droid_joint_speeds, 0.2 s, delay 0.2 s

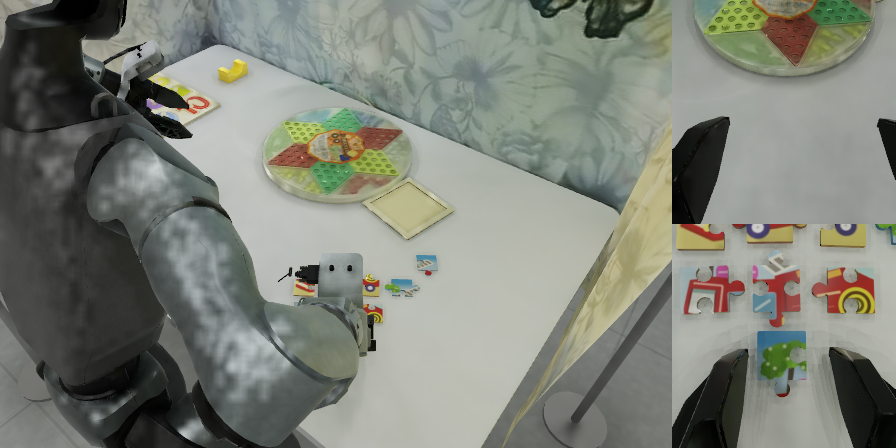R joints 36 -78 3 -32 45 12 9, 139 -216 23, 46 34 -82, 60 -80 0, 43. L joints -3 39 34 -51 -17 75 -57, 234 187 127, 65 -48 -58, -59 -81 1, 81. Camera -156 -451 579, 55 46 -70, 64 -77 0

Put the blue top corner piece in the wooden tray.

[0.02, 0.00, 0.00, -0.01, -0.01, -0.01, -0.01, 0.47, 0.00, 0.00, 0.00, 0.00, 0.00, 0.00, 0.00, 0.00]
